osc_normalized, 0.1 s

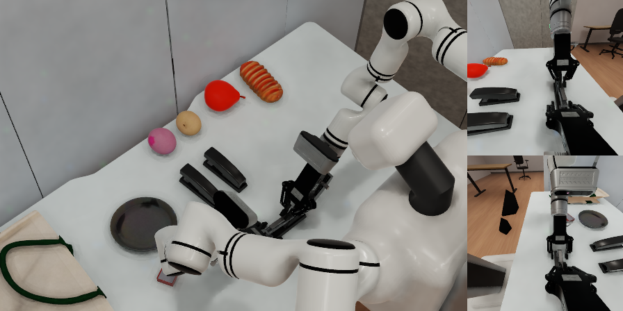R 288 -16 56, 2 61 -79, 100 -5 -1, 9. L 293 29 17, -3 -77 -64, -100 4 0, 45. Camera -230 621 1426, 43 -39 -82, -68 -74 0

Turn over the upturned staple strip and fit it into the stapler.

[-0.002, 0.000, 0.000, 0.000, 0.000, 0.000, 1.00, -0.008, 0.004, -0.008, 0.012, -0.006, -0.002, 0.97]
